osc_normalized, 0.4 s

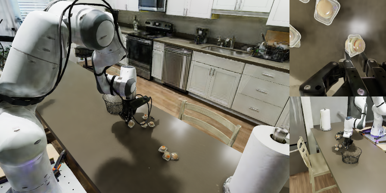R 530 168 24, -1 -1 -100, -100 -8 1, 22. Camera -17 -489 663, 63 61 -48, 71 -70 4

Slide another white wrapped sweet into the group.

[0.052, -0.551, -0.005, 0.004, 0.001, -0.002, 0.50]
